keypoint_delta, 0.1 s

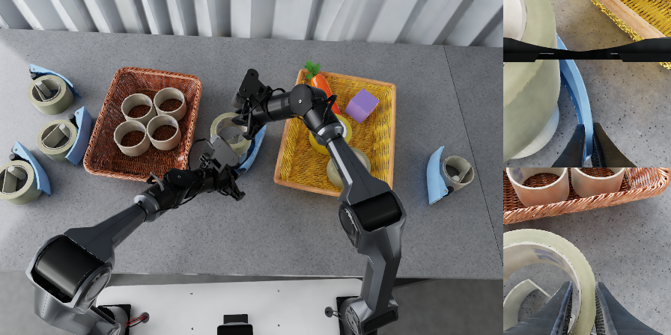R -3 748 464, -65 72 24, 34 0 94, 16. L 2 824 352, 58 65 49, 66 -2 -75, 5. Camera 868, 4 92 40, 100 -4 0

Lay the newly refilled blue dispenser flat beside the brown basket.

R504500494507504511497504483 L500500500496500504503500496
